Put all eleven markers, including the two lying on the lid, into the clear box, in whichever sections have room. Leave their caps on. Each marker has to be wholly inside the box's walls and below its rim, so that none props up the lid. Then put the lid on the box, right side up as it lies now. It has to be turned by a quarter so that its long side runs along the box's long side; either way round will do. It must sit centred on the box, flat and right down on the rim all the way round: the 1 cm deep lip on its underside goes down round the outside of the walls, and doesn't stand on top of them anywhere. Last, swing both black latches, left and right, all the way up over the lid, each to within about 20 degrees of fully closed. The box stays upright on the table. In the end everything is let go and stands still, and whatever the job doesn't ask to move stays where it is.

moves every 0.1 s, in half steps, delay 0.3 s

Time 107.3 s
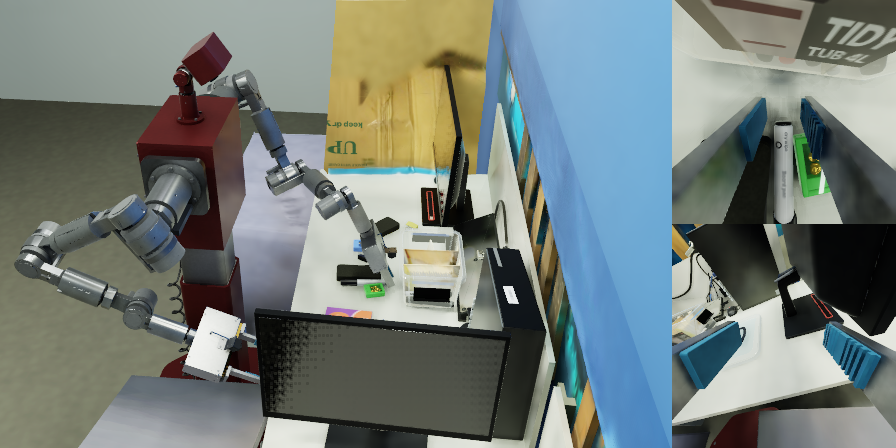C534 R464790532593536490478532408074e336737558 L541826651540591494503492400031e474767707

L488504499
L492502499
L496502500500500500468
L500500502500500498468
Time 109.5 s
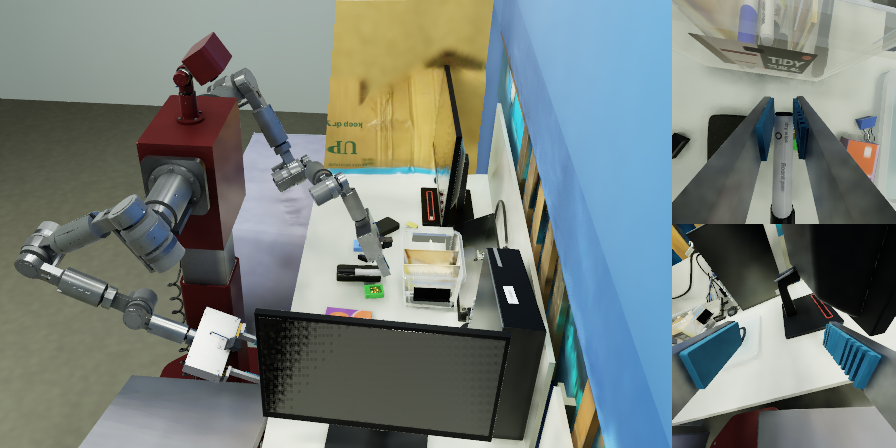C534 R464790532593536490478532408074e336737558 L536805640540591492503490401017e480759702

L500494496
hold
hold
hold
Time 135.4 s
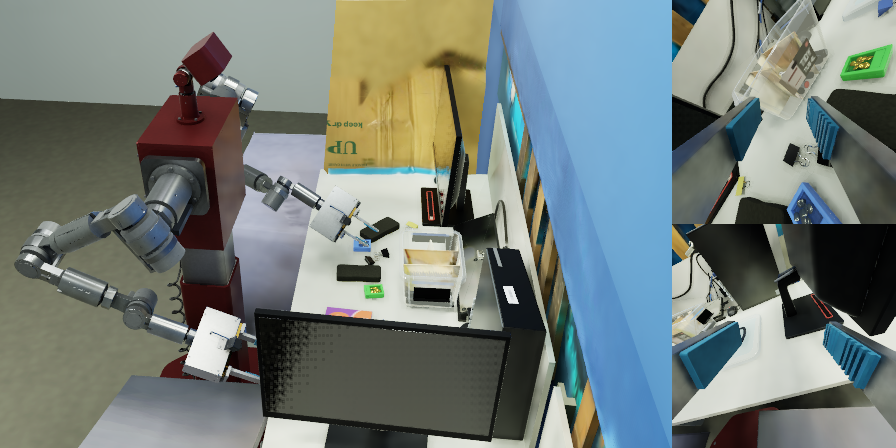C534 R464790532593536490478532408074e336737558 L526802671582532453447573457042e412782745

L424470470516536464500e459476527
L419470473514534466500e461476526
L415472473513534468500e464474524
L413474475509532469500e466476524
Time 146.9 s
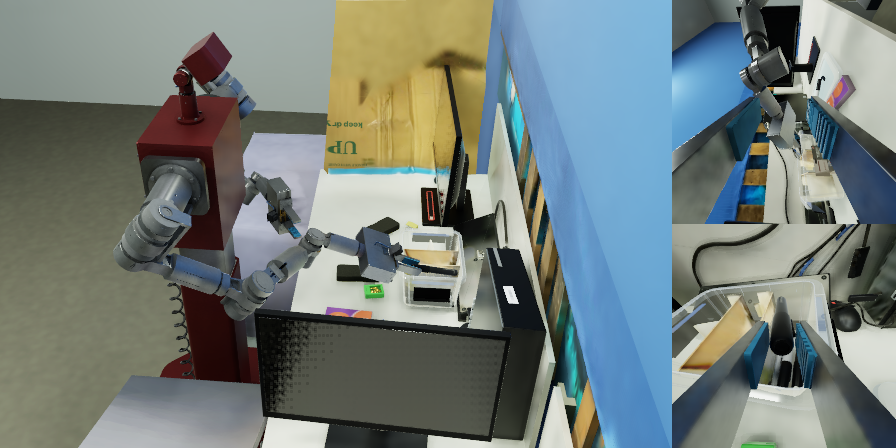C534 R557799630586549514507516402023e458758565 L475784656543500410500600500042e390768760

R498516504497500530490
R498508502500500518514
R502498502500500504506
R500500500
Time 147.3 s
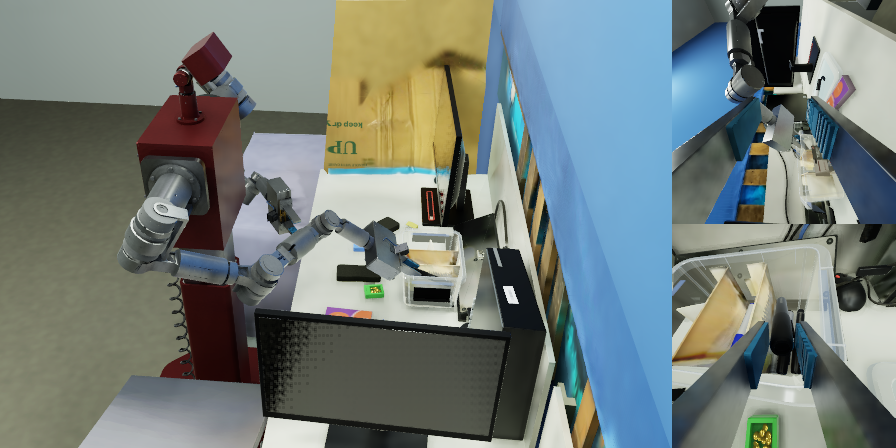C534 R557803631572569512503515401023e462751569 L475784656543500410500600500042e390768760

hold
hold
hold
hold
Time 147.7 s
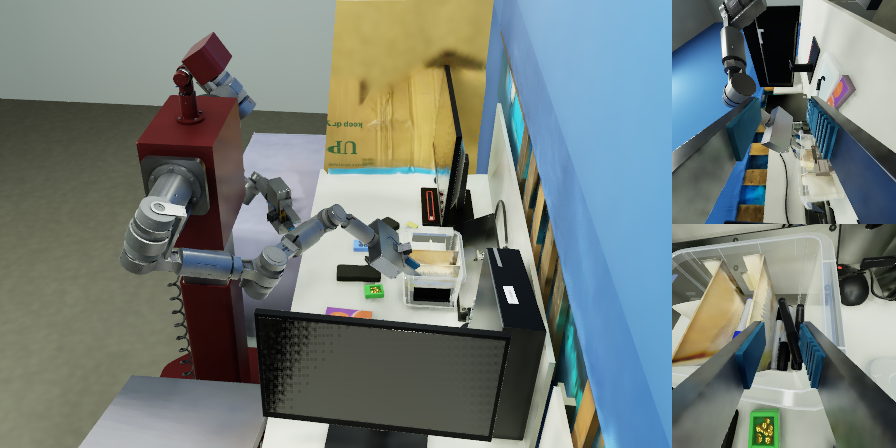C534 R557802631571569512503515401030e464747570 L475784656543500410500600500042e390768760

R500488500
R500476500
R500472500
R500472500
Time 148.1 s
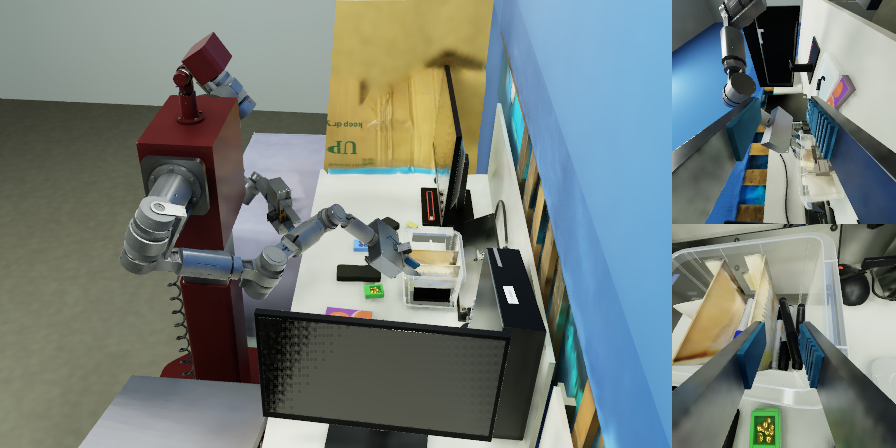C534 R557801632571570512503515401029e465747570 L475784656543500410500600500042e390768760

R500472500
R502474500
R502486500
R500496500
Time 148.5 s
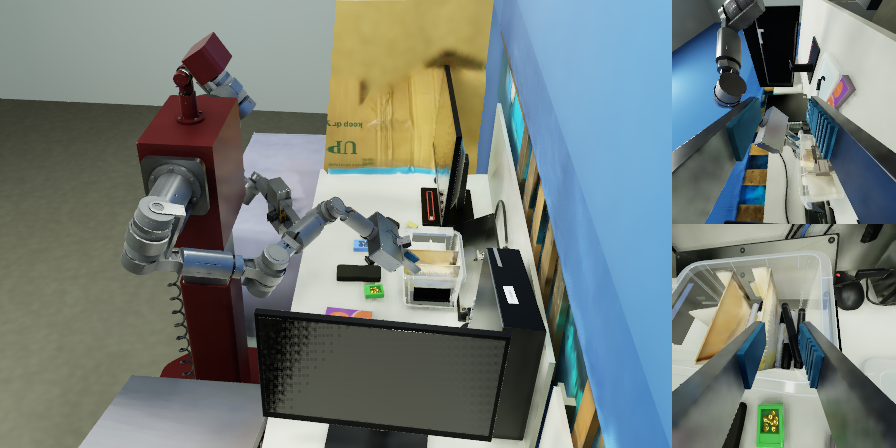C534 R556796632571570513503515401029e466745569 L475784656543500410500600500042e390768760

hold
hold
hold
R496500498498500500500e498506498
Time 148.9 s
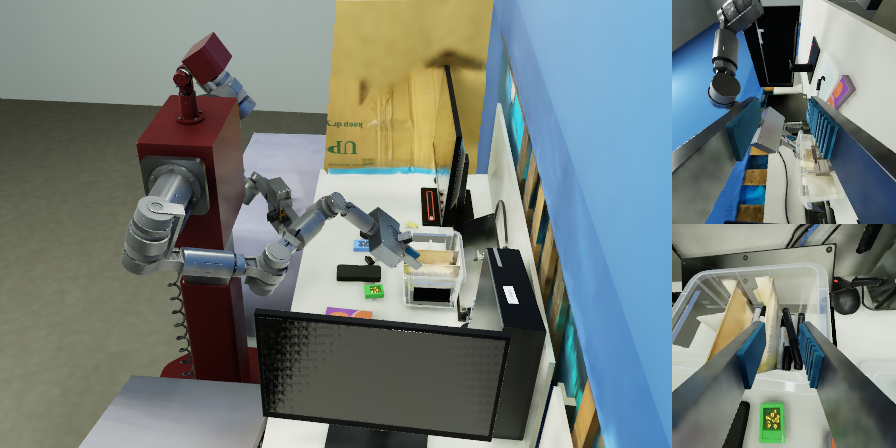C534 R557794632571569512503515401029e467745569 L475784656543500410500600500042e390768760

R486502498496498498500e490520497
R477502492493496495500e479538492
R472502481493496493500e470552487
R474496465493502493500e462558488
R478492446493508493500e459556490
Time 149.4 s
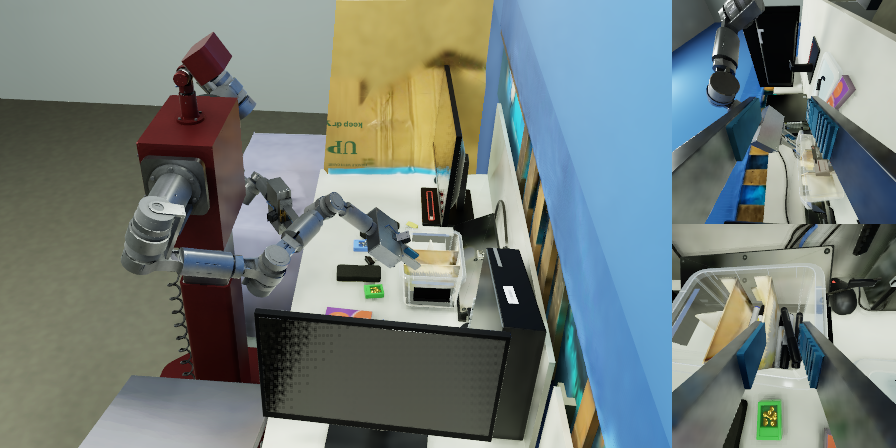C534 R554793631572568512505512401029e464749568 L475784656543500410500600500042e390768760

R483490437493510493500e459552490
R487494439493512495500e463540494
R491496457496508496500e475524497
R496500482e490510497
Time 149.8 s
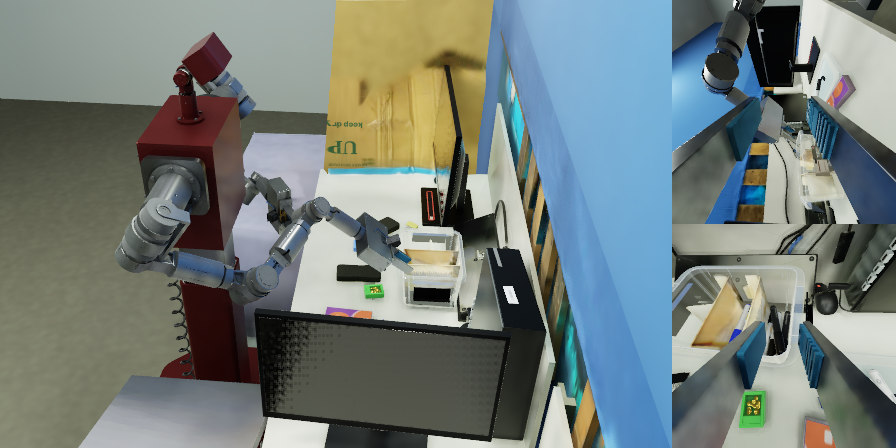C534 R550792621576565506502506400029e457759566 L475784656543500410500600500042e390768760

hold
hold
hold
hold
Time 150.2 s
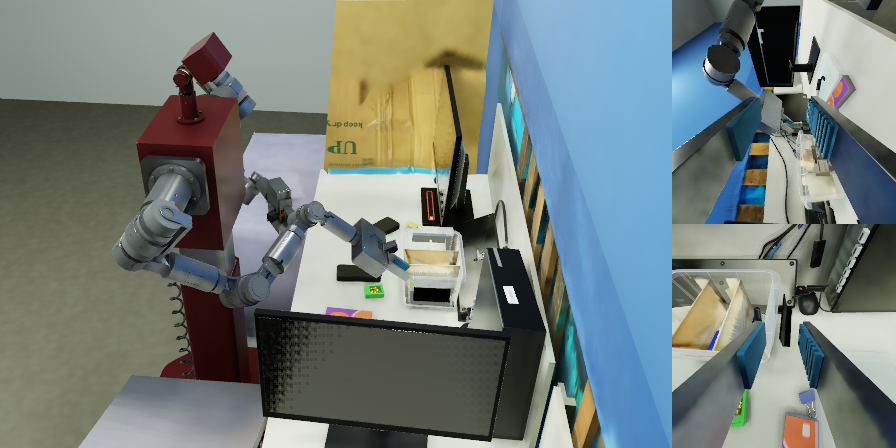C534 R549791616577563502499504400029e454763565 L475784656543500410500600500042e390768760

R503500492500502498500e500502496
R513500470501508492500e496508484
R526502443500514484500e493516469
R532502420497516476500e489524451
R530500404497516470500e483528435
R523502397496512466500e475532422
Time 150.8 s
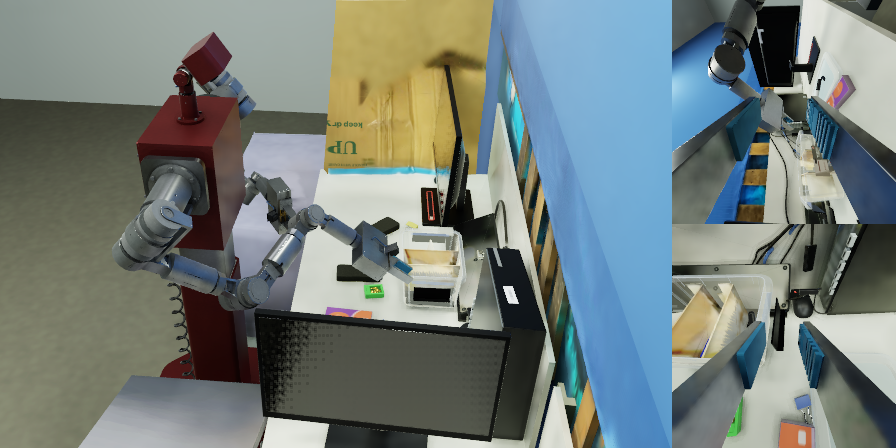C534 R551791610581558497493505400029e452765561 L475784656543500410500600500042e390768760

R511504400496508464500e466532413
R494510412494500464500e458528408
R476516430494490466500e451524403
R458530446495484472500e445516403
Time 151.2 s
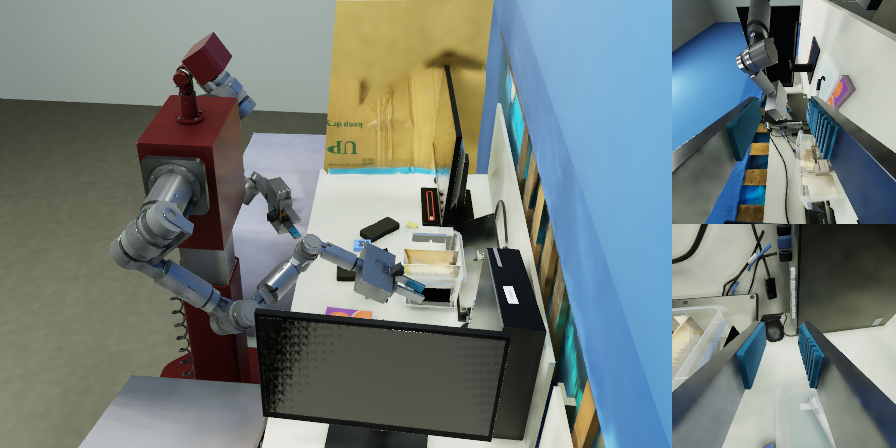C534 R556791589592537488485507401029e447771546 L475784656543500410500600500042e390768760

R440544464494478481500e441510406
R423556480493472489500e440502410
R412564489495468494500e441494416
R407570494496468500500e444490426
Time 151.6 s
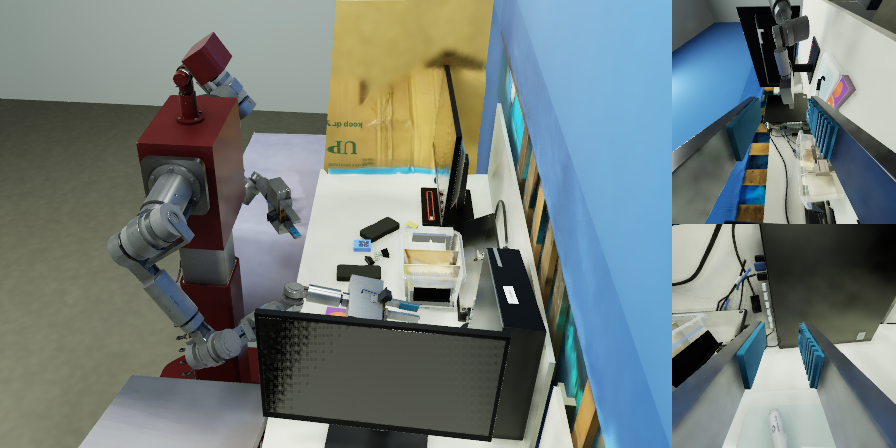C534 R548796578599516498497506400029e437774527 L475784656543500410500600500042e390768760

R407568498495472507500e451486437
R417560499497478508500e461486452
R436548499499482508500e470488465
R460530498499490506500e482492478
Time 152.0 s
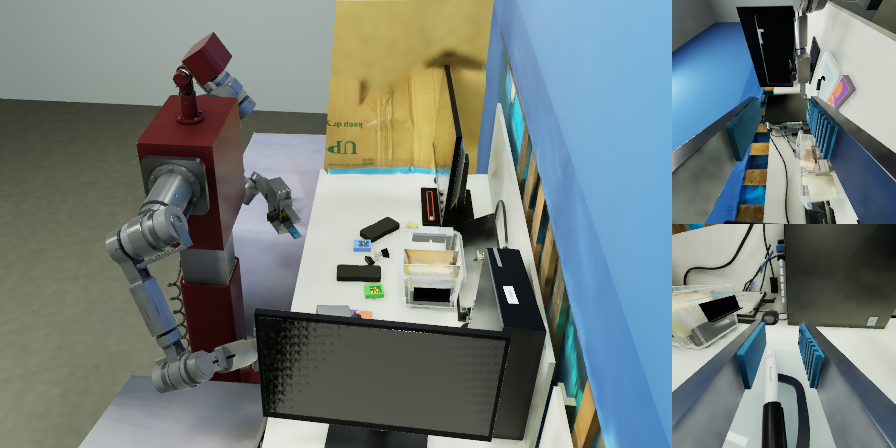C534 R530810577597516520520504402029e426773512 L475784656543500410500600500042e390768760

R484510498e493496493
hold
hold
hold
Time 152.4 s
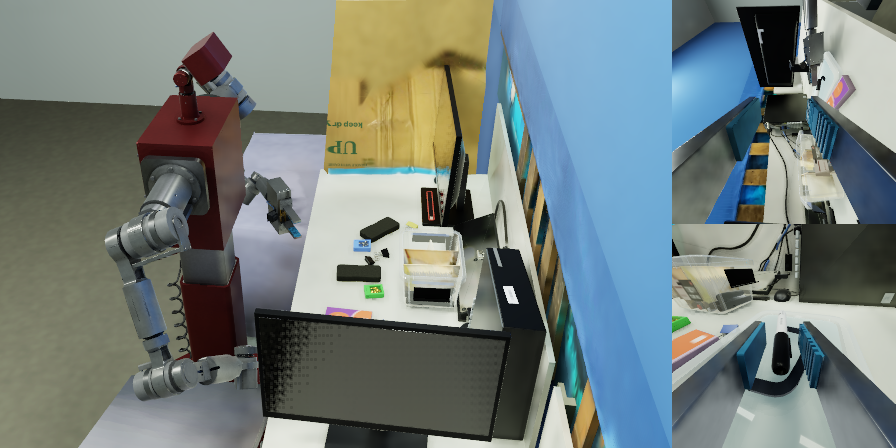C534 R520817577594520528527504404029e421771506 L475784656543500410500600500042e390768760

hold
R502508500
R502514500500498500500
R502514500
R502512500
R500512500
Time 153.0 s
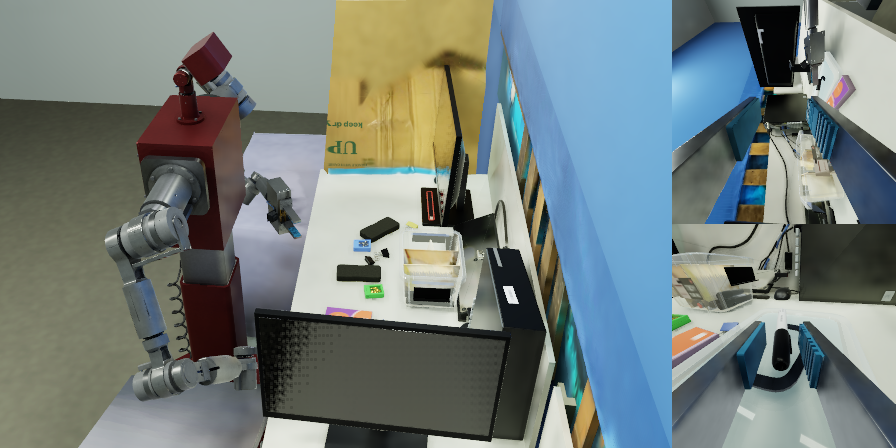C534 R520819576594521528528504404029e421771506 L475784656543500410500600500042e390768760

R500512500
R500510500
R500510500
R500506500
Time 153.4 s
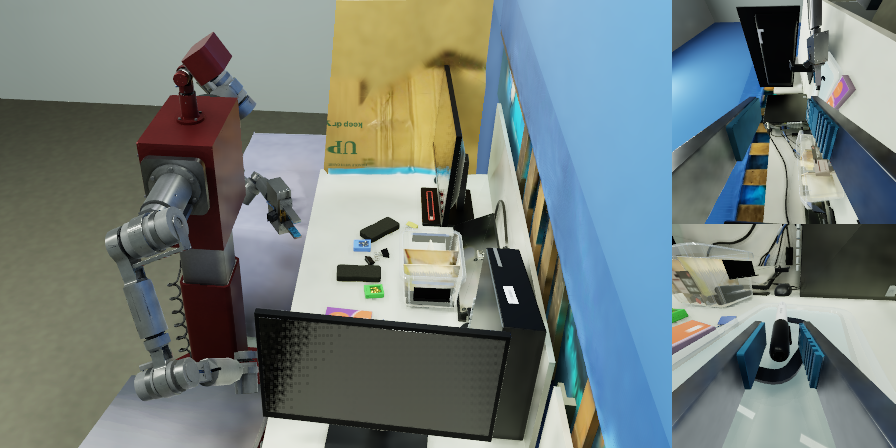C534 R520822576594521528528504404029e422772507 L475784656543500410500600500042e390768760

R500502500500498498471
R500500500500500500471
R500500500500500500479
R500500500500500500479
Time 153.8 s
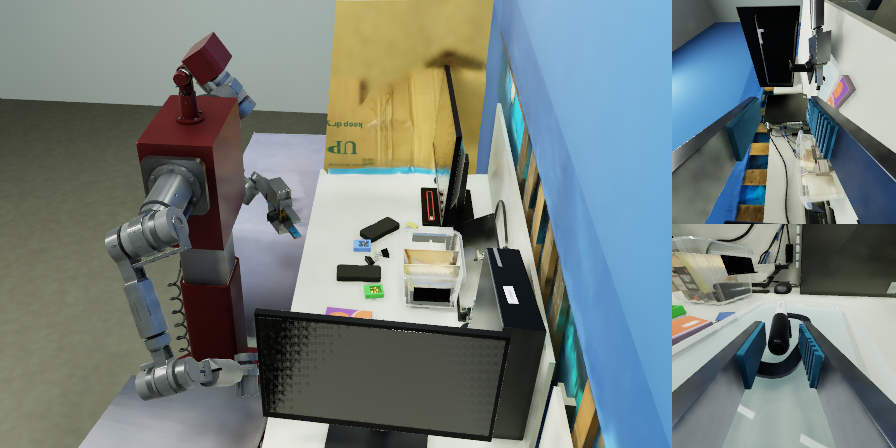C534 R520823577594520529528504404021e422772508 L475784656543500410500600500042e390768760

R500500500500500500479
R500488500
R500476500
R500476500
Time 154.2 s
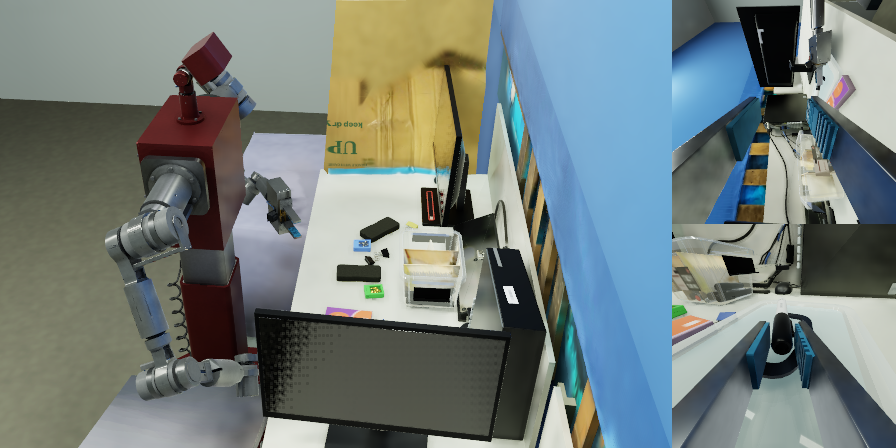C534 R520822577594520529529504404021e422772507 L475784656543500410500600500042e390768760

R500490498
hold
hold
hold
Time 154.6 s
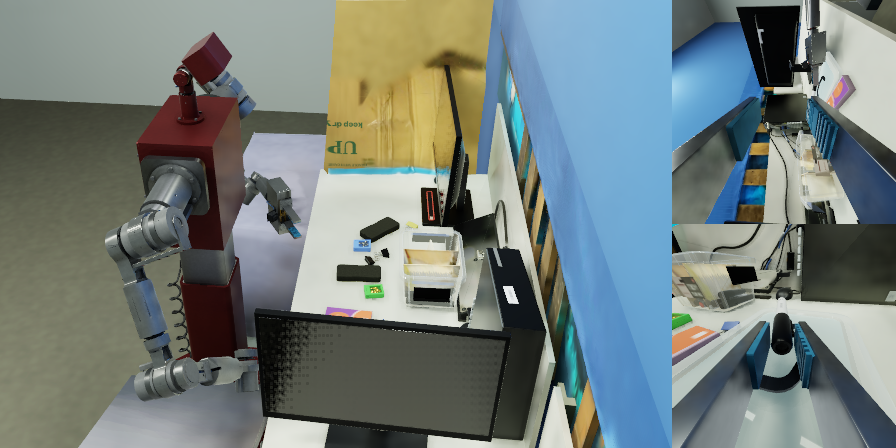C534 R520818577594520529529504404021e422771507 L475784656543500410500600500042e390768760

R511494507500502498490e507504509
R535478526501506494490e528512531
R564460551501512492490e551518561
R582440574503516488490e570518589
R586428589503518488490e580510610
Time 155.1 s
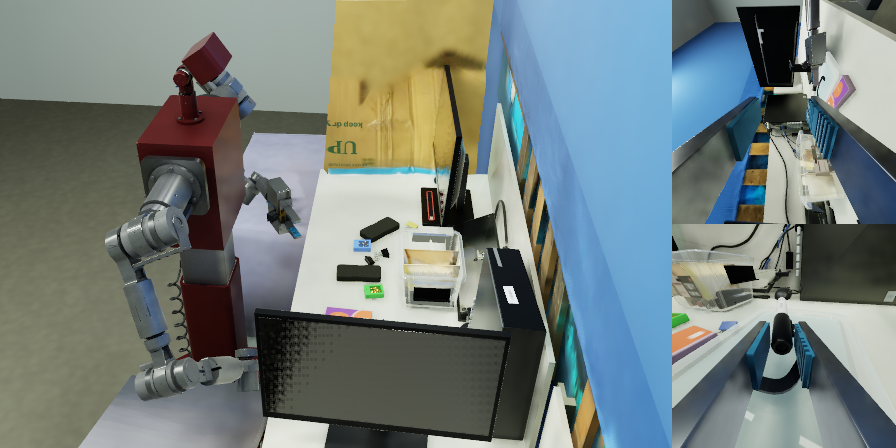C534 R523817579595519527526504404021e425772511 L475784656543500410500600500042e390768760

R579420600499518490490e581498620
R565418602497518494490e575486621
R546424592496514496490e560478608
R528438573496510498490e543476584
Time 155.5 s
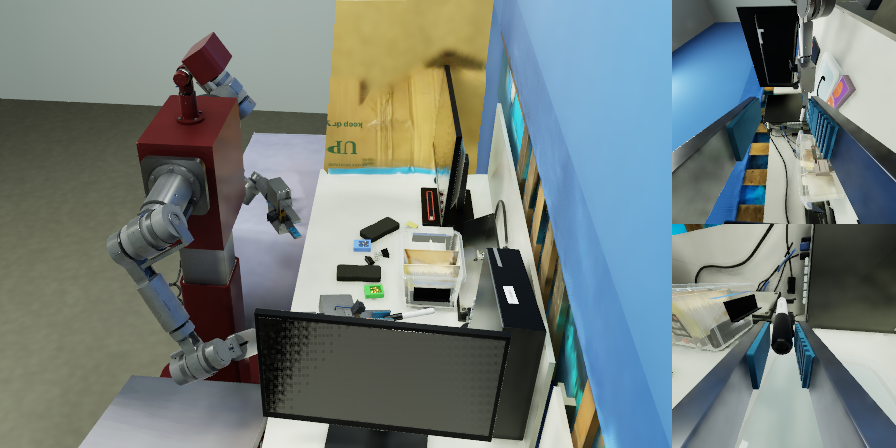C534 R542801598599510512512501401021e440773532 L475784656543500410500600500042e390768760

R513460547498506500490e524482552
R504482520e508492521
R500496504
hold
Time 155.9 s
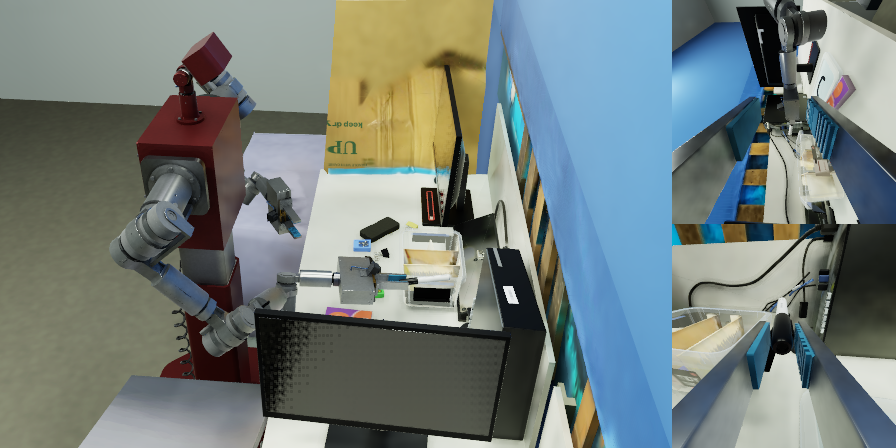C534 R548790611599509506506499400021e449770546 L475784656543500410500600500042e390768760

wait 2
R513510527504496504490e512490519
R541524584520490516490e535466559
R559518618531486523490e547444585
R546498594526490515490e536450571
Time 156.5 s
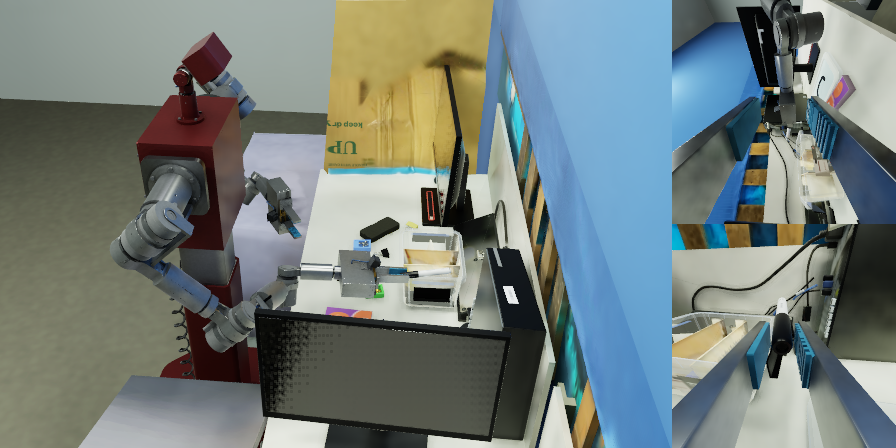C534 R549792612599511506506500400021e451767552 L475784656543500410500600500042e390768760

R520492540511496505490e514476533
R505496510
hold
hold
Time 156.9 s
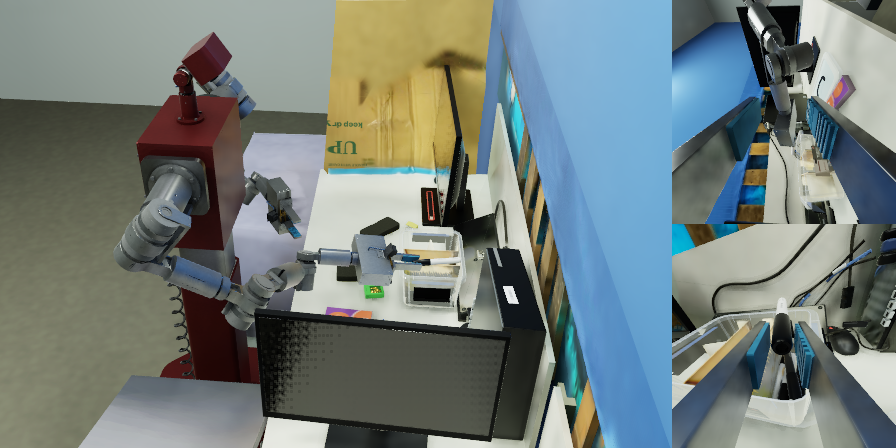C534 R558792631597519515512518402021e457761562 L475784656543500410500600500042e390768760

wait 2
R498510500498500516490
R498520500496500533490
R498522502498500538490
R500520502498502536490
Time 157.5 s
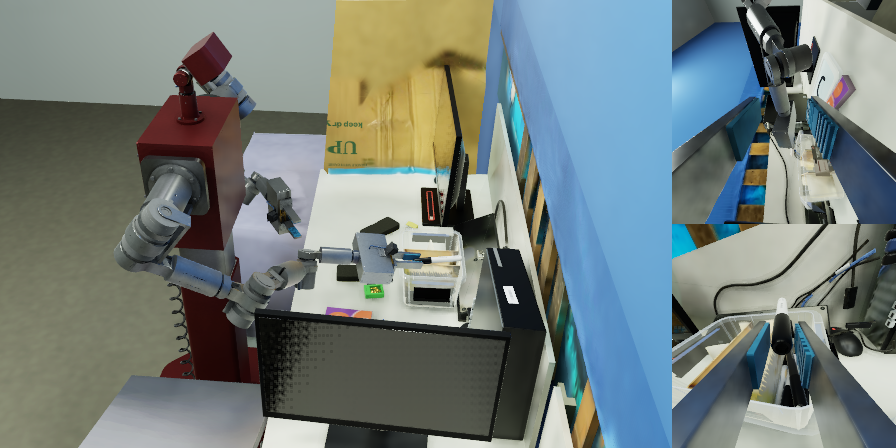C534 R558794630596525515511516402021e458759563 L475784656543500410500600500042e390768760

R498518504498502536490
R498520504498500536490
R498520502498500536490
R498518502496500537490
